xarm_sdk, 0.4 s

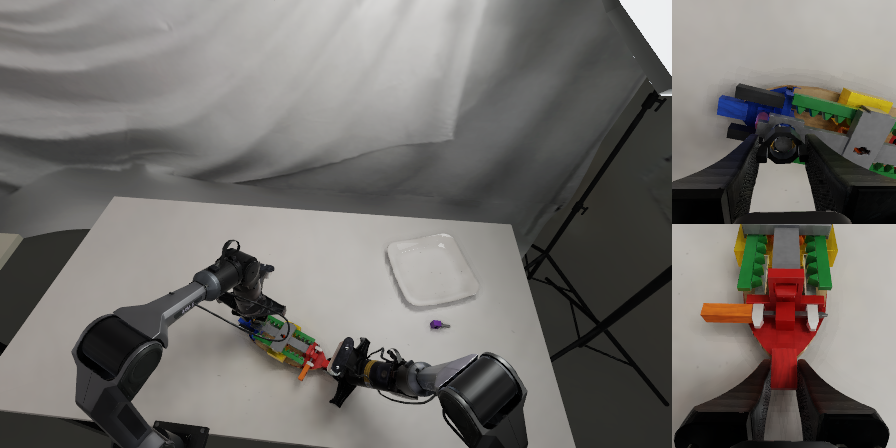R 213 -24 30, 27 68 -68, 93 -37 0, 18. L 291 168 91, -3 -3 -100, -14 -99 4, 35. Camera -70 -37 919, 64 3 -77, 9 -100 3
right.set_servo_cartesian([212.6, -24.0, 30.3, -179.7, -47.0, 67.9])
right.set_gripper_position(153)
left.set_servo_cartesian([291.5, 168.3, 91.5, 177.9, 1.5, -8.1])
left.set_gripper_position(297)

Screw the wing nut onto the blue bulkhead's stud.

right.set_servo_cartesian([212.7, -23.9, 30.4, -179.7, -47.0, 67.9])
right.set_gripper_position(27)
left.set_servo_cartesian([290.9, 169.3, 83.9, 178.2, -0.1, -64.8])
left.set_gripper_position(199)
